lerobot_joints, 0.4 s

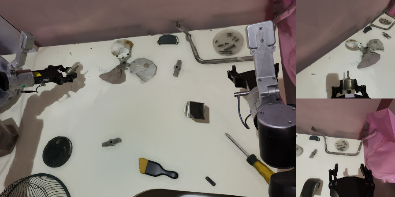R joints -7 21 1 -126 27 62 -11, 464 -245 155, 81 8 -58, 13 -99 4, 69. L joints -21 48 15 -76 -14 33 -52, 515 352 68, 52 -44 -73, -63 -78 1, 35. Camera 156 -195 700, 36 32 -87, 13 -95 -29
{"right_j1.pos": -6.8, "right_j2.pos": 21.3, "right_j3.pos": 1.5, "right_j4.pos": -125.8, "right_j5.pos": 27.5, "right_j6.pos": 61.5, "right_j7.pos": -10.5, "right_grip.pos": 100, "left_j1.pos": -20.5, "left_j2.pos": 47.7, "left_j3.pos": 14.7, "left_j4.pos": -75.9, "left_j5.pos": -14.4, "left_j6.pos": 33.5, "left_j7.pos": -52.3, "left_grip.pos": 50}

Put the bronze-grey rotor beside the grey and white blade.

{"right_j1.pos": -6.8, "right_j2.pos": 21.3, "right_j3.pos": 1.5, "right_j4.pos": -125.8, "right_j5.pos": 27.5, "right_j6.pos": 61.5, "right_j7.pos": -10.5, "right_grip.pos": 100, "left_j1.pos": -28.7, "left_j2.pos": 48.6, "left_j3.pos": 28.4, "left_j4.pos": -73.3, "left_j5.pos": -7.7, "left_j6.pos": 10.6, "left_j7.pos": -74.1, "left_grip.pos": 0}
